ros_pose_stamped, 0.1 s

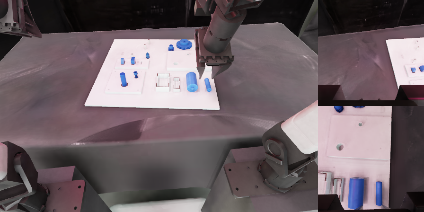R 266 -167 64, 46 -1 -89, -8 -100 -3, 32. L 356 283 175, 78 -21 -59, -25 -97 1, 26. Camera -137 -2 393, 68 -5 -73, -10 -99 -3
right_pose: {position: {x: 0.2660, y: -0.1673, z: 0.0637}, orientation: {x: -0.971, y: 0.042, z: -0.236, w: 0.006}}
right_gripper: {position: 0.0323}
left_pose: {position: {x: 0.3565, y: 0.2831, z: 0.1747}, orientation: {x: 0.885, y: -0.111, z: 0.449, w: 0.062}}
left_gripper: {position: 0.0262}

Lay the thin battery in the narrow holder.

right_pose: {position: {x: 0.2744, y: -0.1819, z: 0.0602}, orientation: {x: -0.965, y: 0.052, z: -0.255, w: -0.013}}
right_gripper: {position: 0.0322}
left_pose: {position: {x: 0.3566, y: 0.2829, z: 0.1745}, orientation: {x: 0.885, y: -0.111, z: 0.449, w: 0.062}}
left_gripper: {position: 0.0264}
